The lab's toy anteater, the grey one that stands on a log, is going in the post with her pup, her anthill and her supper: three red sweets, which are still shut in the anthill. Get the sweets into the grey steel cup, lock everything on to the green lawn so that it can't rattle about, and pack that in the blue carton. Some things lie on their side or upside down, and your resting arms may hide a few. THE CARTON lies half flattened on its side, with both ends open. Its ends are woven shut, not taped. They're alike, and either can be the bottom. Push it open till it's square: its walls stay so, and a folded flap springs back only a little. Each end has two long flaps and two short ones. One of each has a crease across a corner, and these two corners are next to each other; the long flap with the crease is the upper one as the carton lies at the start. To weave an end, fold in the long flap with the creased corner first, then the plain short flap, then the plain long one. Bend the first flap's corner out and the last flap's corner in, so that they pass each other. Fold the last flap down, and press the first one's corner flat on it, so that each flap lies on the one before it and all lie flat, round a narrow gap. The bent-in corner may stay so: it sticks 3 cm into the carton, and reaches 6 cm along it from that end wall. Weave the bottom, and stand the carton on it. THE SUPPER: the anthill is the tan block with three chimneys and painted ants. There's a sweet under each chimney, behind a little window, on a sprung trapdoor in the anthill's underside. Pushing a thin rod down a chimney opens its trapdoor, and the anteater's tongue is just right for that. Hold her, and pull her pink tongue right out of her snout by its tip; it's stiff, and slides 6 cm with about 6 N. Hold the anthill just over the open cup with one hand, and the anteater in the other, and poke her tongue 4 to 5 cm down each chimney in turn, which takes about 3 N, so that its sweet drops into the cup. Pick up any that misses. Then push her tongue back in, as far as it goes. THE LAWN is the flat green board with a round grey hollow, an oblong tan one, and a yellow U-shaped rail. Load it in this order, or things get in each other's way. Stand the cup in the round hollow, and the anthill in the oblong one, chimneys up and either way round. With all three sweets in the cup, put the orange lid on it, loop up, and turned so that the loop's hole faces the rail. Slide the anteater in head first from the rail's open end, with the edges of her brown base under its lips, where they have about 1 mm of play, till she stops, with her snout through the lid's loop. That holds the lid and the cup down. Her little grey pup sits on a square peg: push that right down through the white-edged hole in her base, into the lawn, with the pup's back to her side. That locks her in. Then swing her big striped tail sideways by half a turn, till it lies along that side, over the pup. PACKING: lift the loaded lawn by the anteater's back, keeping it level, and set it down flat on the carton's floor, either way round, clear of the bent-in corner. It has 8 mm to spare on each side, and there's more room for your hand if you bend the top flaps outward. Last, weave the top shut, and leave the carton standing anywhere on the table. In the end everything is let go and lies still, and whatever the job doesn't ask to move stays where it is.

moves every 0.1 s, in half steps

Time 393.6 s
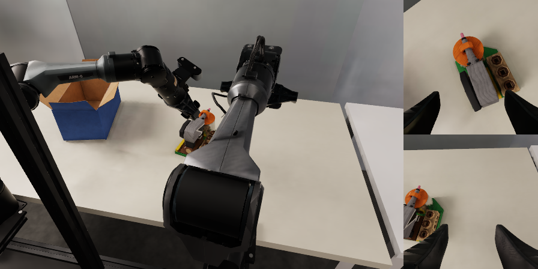C540 R536595397521571567596500470054 L490618419529583548570516430076

L501520485504458481500
L502524483503458479500
L502528483505462478500
L502520491504474483500
L504520501504484489500
